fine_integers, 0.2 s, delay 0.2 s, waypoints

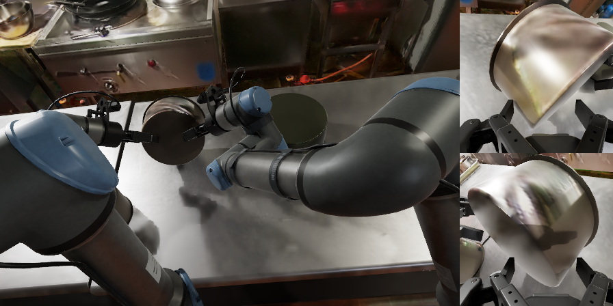R 606 221 135, 27 68 -68, 69 -63 -35, 88. L 578 365 145, 45 -54 -71, -38 -83 40, 88. Camera -18 -7 827, 61 12 -78, 7 -99 -10
60605,22054,13508,-22891,-8239,-7028,8760,57831,36520,14487,24808,-3420,7645,8760

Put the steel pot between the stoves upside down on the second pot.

60723,22567,14445,-23120,-7891,-5695,8756,58402,36219,14868,24797,-2892,6300,8760
